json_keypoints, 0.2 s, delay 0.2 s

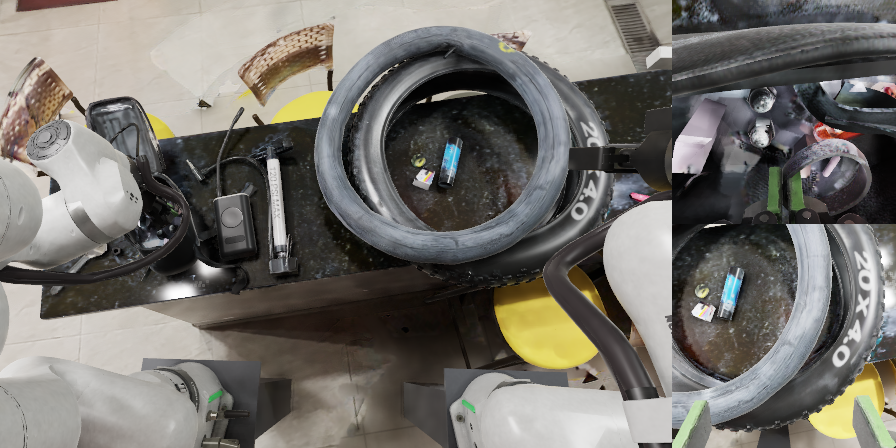R 350 -353 396, 46 -1 -89, 3 -100 2, 91. L 372 376 71, 6 -10 -99, 83 56 -1, 8. Camera 65 -4 923, 32 3 -95, 3 -100 -2
{"right": {"points": [294.0, -352.2, 502.1, 348.0, -297.5, 394.6, 351.0, -408.3, 396.8]}, "left": {"points": [365.6, 388.4, 189.9, 384.0, 384.3, 70.6, 360.8, 368.7, 70.8]}}

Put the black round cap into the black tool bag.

{"left": {"points": [375.5, 385.0, 175.1, 389.9, 381.1, 55.6, 373.1, 369.7, 55.6]}}
